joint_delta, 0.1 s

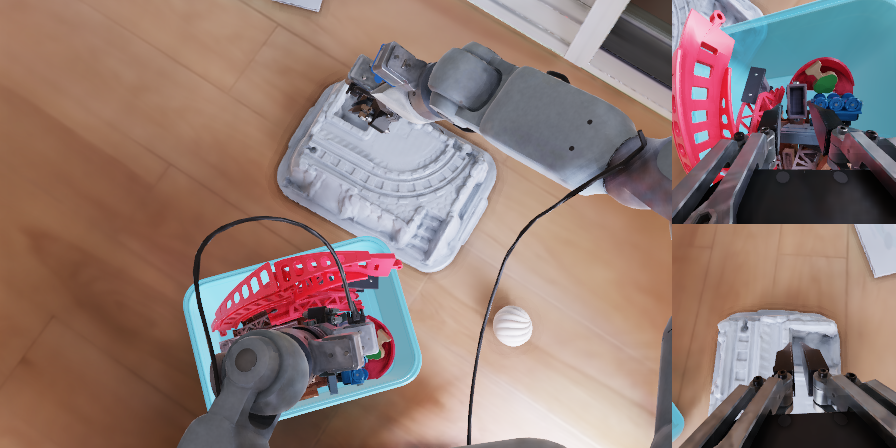R joints 1 67 -73 54 63 -23 -19, 614 -44 133, 29 42 -86, 83 -55 1, 9. L joints 77 -72 -1 -112 58 28 63, 282 13 137, 24 -36 -90, -97 -5 -24, 29. Camera 117 53 1445, 24 -3 -97, -14 -99 0

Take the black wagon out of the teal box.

R500500500500500500500501 L502487500524520492491507
